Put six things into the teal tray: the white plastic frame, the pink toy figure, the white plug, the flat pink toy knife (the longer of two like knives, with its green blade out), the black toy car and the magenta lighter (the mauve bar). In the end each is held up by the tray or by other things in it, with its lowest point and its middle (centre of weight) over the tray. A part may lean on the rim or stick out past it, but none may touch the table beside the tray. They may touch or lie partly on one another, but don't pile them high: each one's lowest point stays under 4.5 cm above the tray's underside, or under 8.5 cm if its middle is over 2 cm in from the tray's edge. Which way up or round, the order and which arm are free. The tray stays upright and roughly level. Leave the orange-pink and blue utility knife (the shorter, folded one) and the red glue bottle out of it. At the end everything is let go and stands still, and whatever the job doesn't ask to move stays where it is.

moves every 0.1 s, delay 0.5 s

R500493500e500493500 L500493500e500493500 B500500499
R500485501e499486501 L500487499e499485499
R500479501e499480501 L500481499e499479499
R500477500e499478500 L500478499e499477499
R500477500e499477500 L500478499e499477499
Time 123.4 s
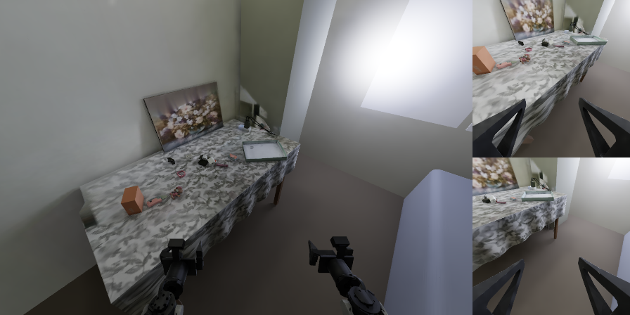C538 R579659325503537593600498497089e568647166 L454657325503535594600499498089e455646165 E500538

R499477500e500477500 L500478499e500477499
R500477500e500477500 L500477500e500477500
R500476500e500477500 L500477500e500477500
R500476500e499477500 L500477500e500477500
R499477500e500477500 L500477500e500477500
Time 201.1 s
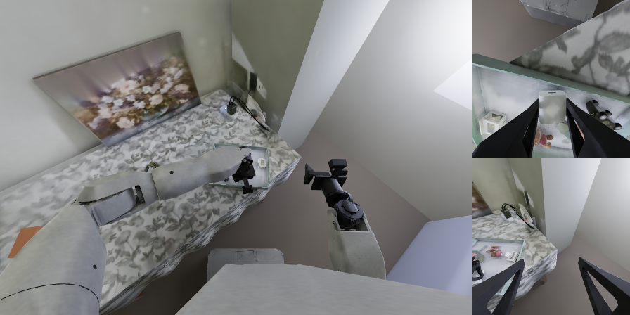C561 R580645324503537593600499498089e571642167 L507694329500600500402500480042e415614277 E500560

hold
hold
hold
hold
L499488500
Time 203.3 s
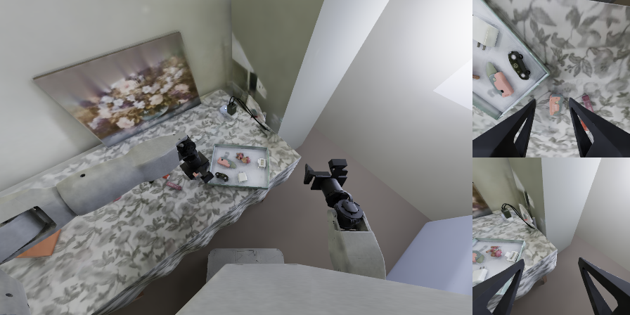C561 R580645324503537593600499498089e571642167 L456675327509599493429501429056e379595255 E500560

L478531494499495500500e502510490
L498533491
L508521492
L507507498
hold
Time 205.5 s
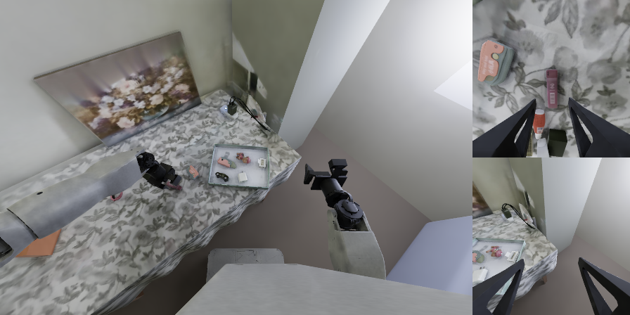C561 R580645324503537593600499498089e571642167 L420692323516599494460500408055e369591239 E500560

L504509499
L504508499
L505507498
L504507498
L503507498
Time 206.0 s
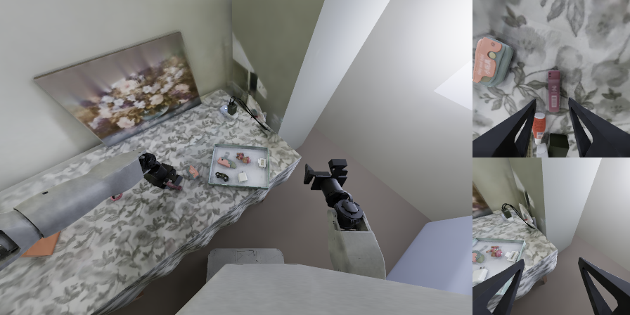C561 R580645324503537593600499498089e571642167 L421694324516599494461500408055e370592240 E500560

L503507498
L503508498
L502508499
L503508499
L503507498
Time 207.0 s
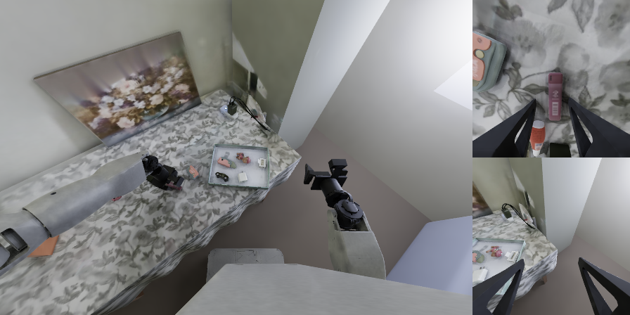C561 R580645324503537593600499498089e571642167 L421698324516599494462500408054e371595240 E500560

L501501499500500500460
L501501499500500500460
L501501499500500500479
L500501499500500500481
L501501499500500500481
L501501499500500500481
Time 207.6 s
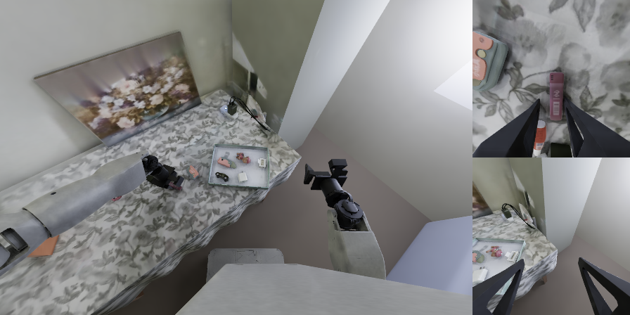C561 R580645324503537593600499498089e571642167 L421698325516599495462501408031e371595240 E500560

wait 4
L500491499
L500482499
L500469500
L498460503
L509454505501503501490
L523450511502505501490
L547463514502509500490
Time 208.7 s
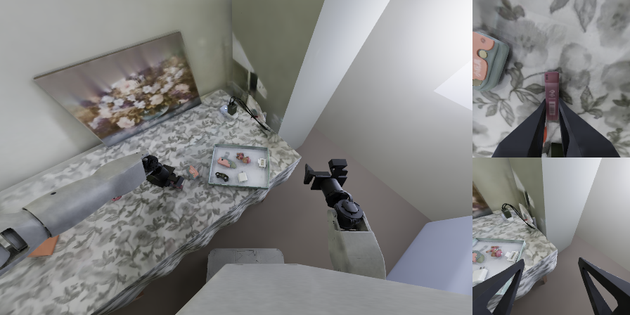C561 R580645324503537593600499498089e571642167 L422698324516598494461501408020e371594240 E500560

L563478513502512499490
L575490513501513498490
L578495510500513498490e534534531
L575496511501513498490e537534532
L575498509501513498490
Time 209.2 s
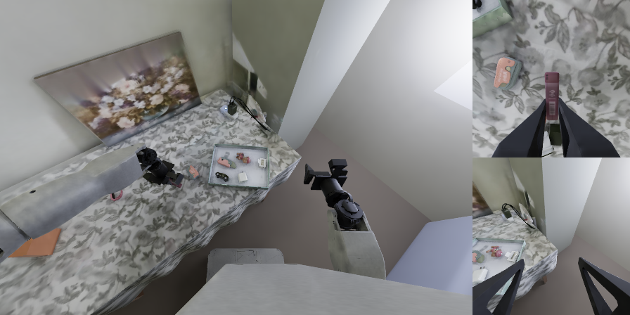C561 R580645324502537593600499498089e571642167 L427681322514599491457498410019e369589240 E500560

L574496510501513498490
L574494513501513499490
L573493515501513499490
L574493514501514499490
L575493513501514499490
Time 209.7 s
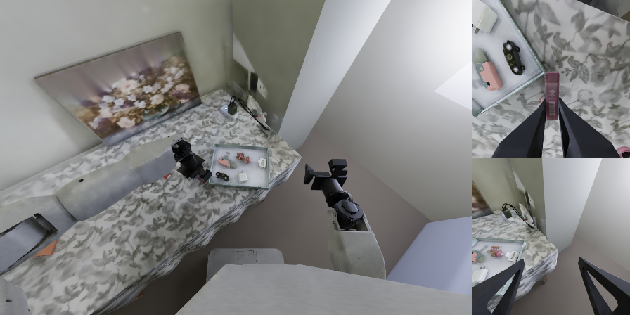C561 R580645324503537593600499498089e571642167 L460678326512599489438499421019e382601254 E500560

L577494512501514499490
L577498512501514498490e558506537
L577503512501514499490e561503536
L561517511501511499490e554505526
L547528511502507499490e546508515
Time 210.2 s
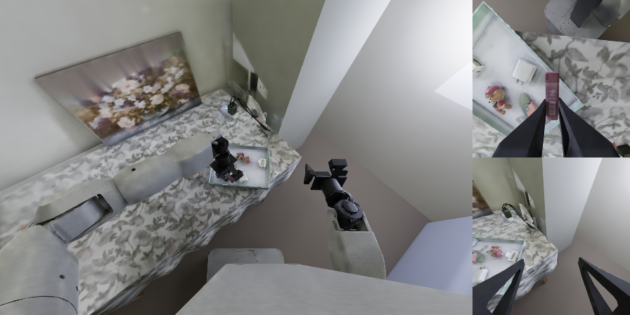C561 R580645324503537593600499498089e571642167 L492678329510598486423499436019e402611269 E500560

L524533507501503499490
L509532502
L496527502
L496520503
L500508503
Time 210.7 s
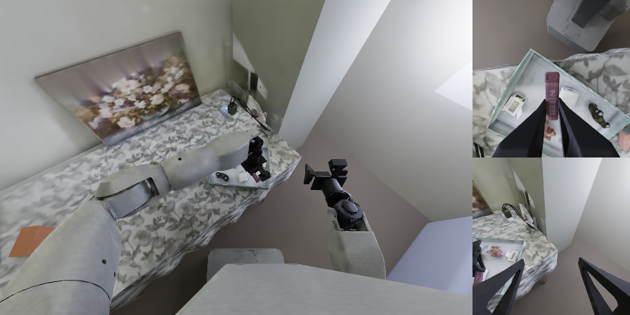C561 R580645324503537593600499498089e571642167 L519682331507598484412499452019e425615282 E500560

L500500503
L503497503
L502498503
L501498503
L501497502
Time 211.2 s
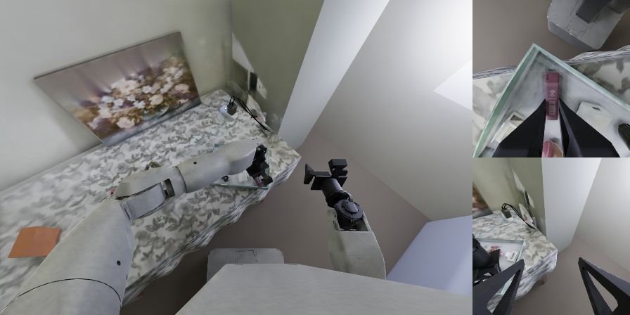C561 R580645324502537593600499498089e571642167 L524697333507599484411499454019e434619282 E500560

L501498502
L500499502
hold
hold
L500500500500500500520
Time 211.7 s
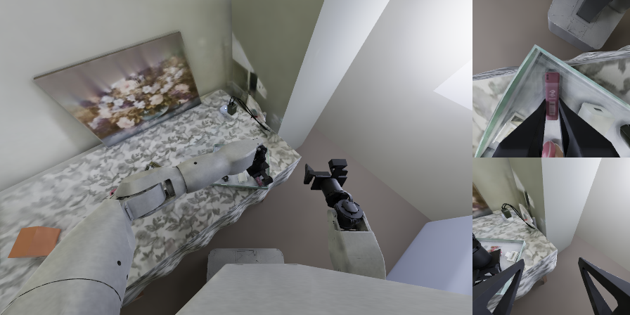C561 R580645324503537593600499498089e571642167 L525697333507599485411499454019e434619282 E500560

L500500500500500500520
L500500500500500500518
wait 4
L500487500
L500474500
L498456499
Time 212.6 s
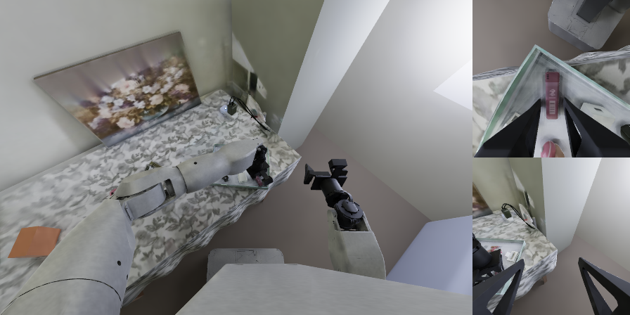C561 R580645324503537593600499498089e571642167 L525697333507599485411499454038e434618282 E500560

L496444500
L483441489501499501514
L474444476501499501514
L467457461500499501526e449477493
L462468457500499501519e447476489
L465478462500499501529
L471481471500499501520
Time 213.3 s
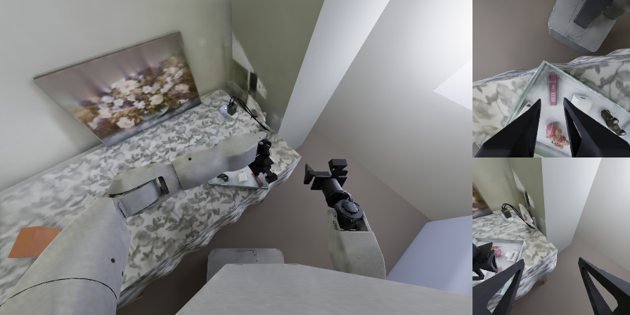C561 R580645324503537593600499498089e571642167 L527680330508598484410500455041e429615283 E500560

L484490484500499501511
L493498494e491492500
L499501498e497494503
hold
L499498502
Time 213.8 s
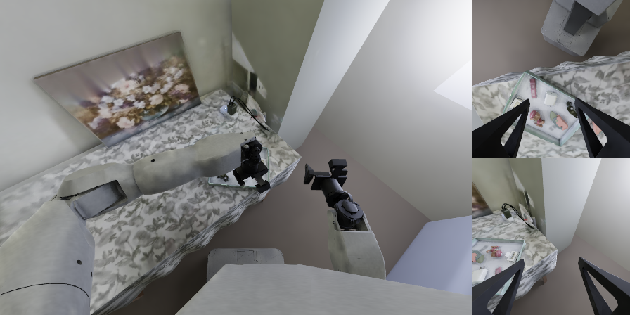C561 R580645324503537593600499498089e571642167 L513661313508599485410501455081e410606280 E500560

L500498502
hold
hold
hold
hold
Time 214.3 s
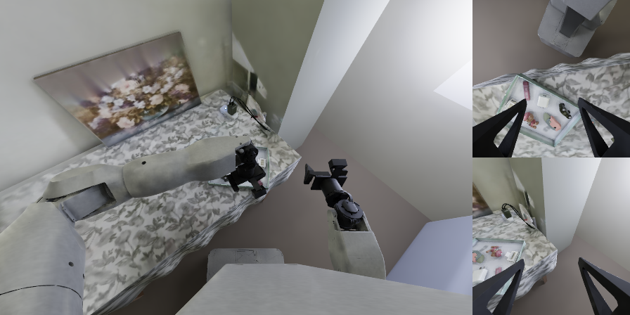C561 R580645324503537593600499498089e571642167 L510661309507599484410499456087e405604279 E500560

hold
hold
hold
hold
hold
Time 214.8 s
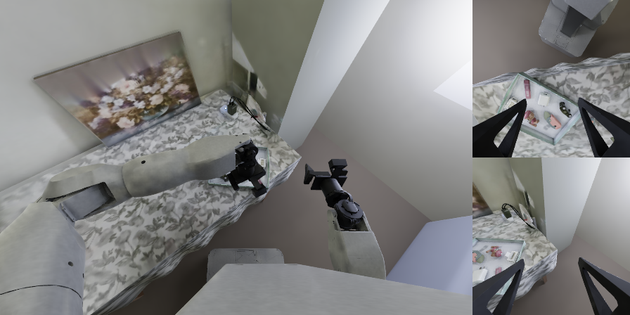C561 R580645324502537593600499498089e571642167 L510660309507599485411499455087e405604279 E500560

hold
hold
hold
hold
hold
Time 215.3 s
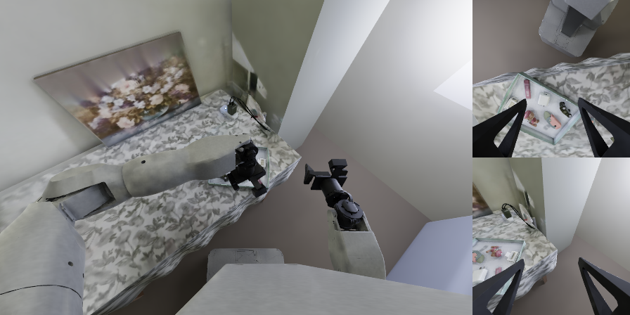C561 R580645324503537593600499498089e571642167 L510660310507599485411499455087e405604279 E500560

done
